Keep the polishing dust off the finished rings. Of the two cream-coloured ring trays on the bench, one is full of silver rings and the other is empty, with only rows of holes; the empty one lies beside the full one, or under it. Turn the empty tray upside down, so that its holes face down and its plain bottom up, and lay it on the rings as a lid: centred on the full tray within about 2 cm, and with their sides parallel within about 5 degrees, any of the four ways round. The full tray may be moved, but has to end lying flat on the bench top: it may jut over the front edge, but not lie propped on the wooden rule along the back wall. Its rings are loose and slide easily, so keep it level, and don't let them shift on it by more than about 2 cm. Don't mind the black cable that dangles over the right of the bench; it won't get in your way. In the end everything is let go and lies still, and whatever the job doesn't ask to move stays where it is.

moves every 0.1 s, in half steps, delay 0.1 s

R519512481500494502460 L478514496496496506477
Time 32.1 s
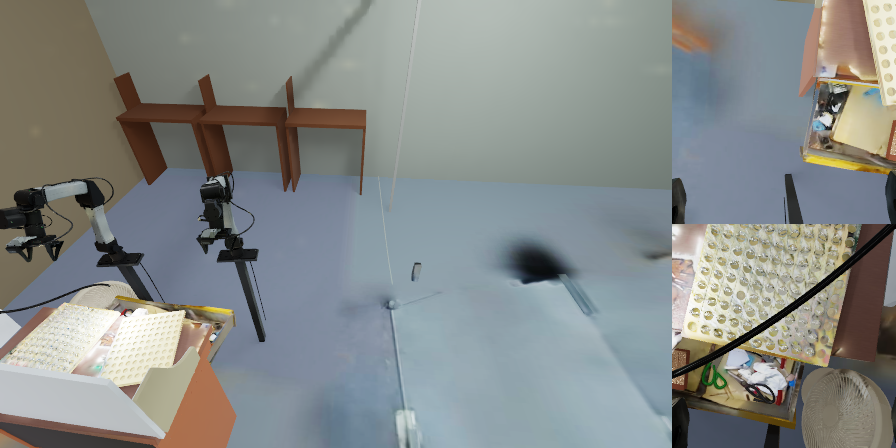C540 R205727467503588453400501495099 L382726475500587450400498497098

R539524461500486506460 L455526493493490511477
R554536446500482506460 L439534491489486515488
R555540438501482508460 L437526487481480516500
R551538434499484508460 L442520480477476518500
R549534434497484508470 L444520476475474518500
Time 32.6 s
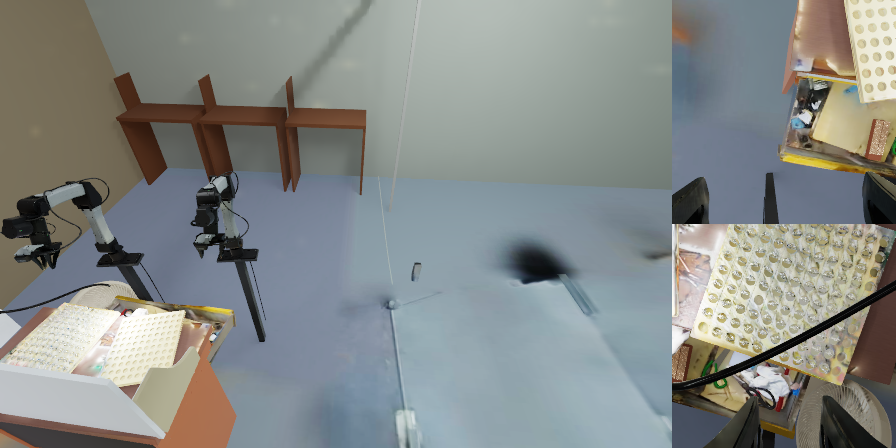C540 R215733458506589456402498482015 L369735476494586450401490494076

R551534434497482508485 L446522472475472520500
R551536436497482510500 L446522470476472522500
R551536436499480510500 L446520470476472522500
R551538436499478510500 L445518468474470522500
R551538436497476512500 L445516468474470522500
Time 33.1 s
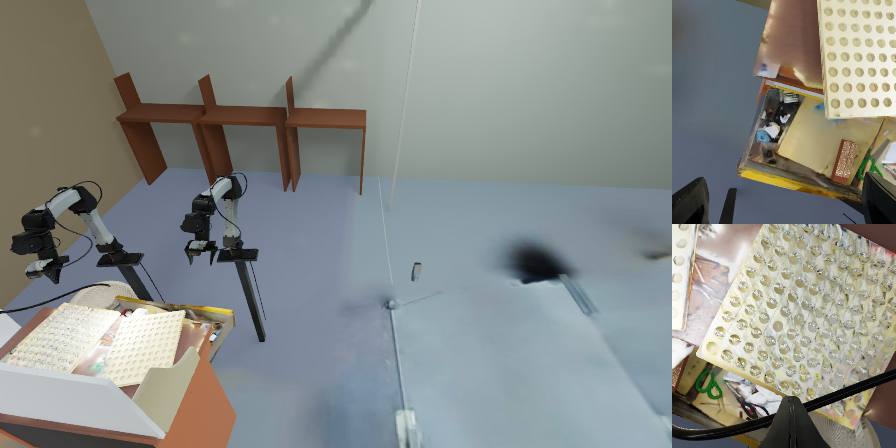C540 R226743446508591459405494468000 L356744475491582443404478485076

R553530434495474512500 L450516470472470524500
R555524432493472511500 L452514470472468524500
R555522430491470511500 L452514470472468524500
R553526434493470511500 L452512470472470524500
R555532436495468512500 L453512470472470526500
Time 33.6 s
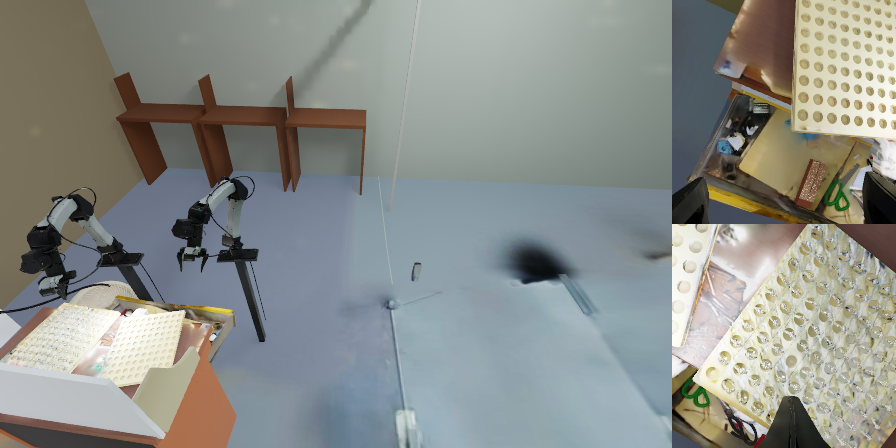C540 R237752435509592461413488452000 L344753473489576435409466476076

R557534435495466512500 L455512469472470526500
R555534438495466512500 L455510469472470526500
R553538440495464512500 L453514470472470526500
R551538440495464514500 L453520470474468528500
R546536446497466512500 L460518473476470526500
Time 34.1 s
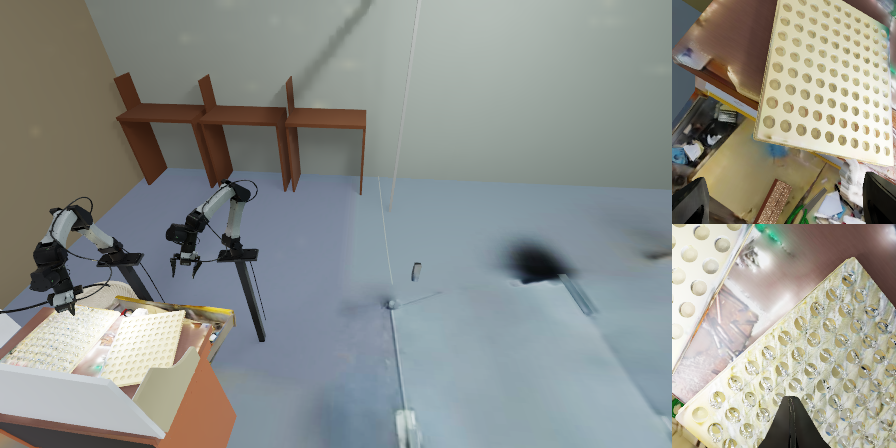C540 R247761423511592463425483436000 L334761471489567427418453469076

R548540448497464514500 L460516471474470528500
R548544450499460514500 L456518471472468530500
R541536459499466512500 L462512475474472526500
R539544461499462514500 L460516477474470528500
R539552463501458516500 L460516475470468532500
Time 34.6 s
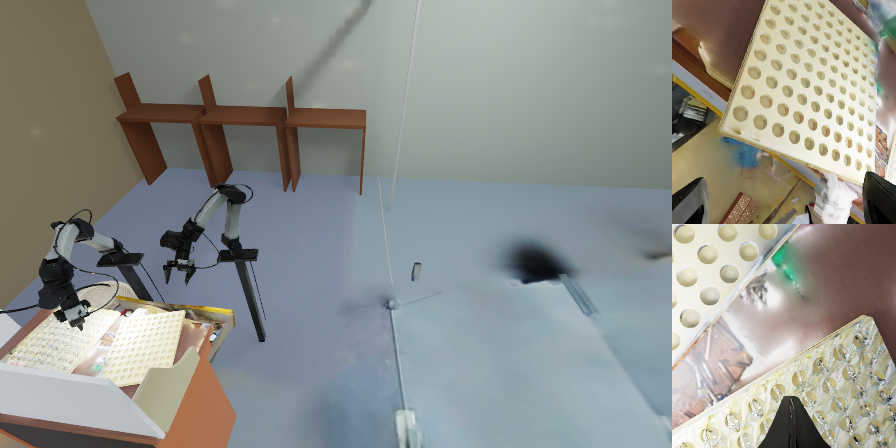C540 R256771413511593465442477422000 L325770470491559420429440464076

R532538471501466512500 L470510480474474526500
R530548476503462514500 L470516480474472528500
R529554482505458516500 L466514479470470532500
R530560476503450518500 L458526481471468536500
R531570480506448520500 L461536485471466536500
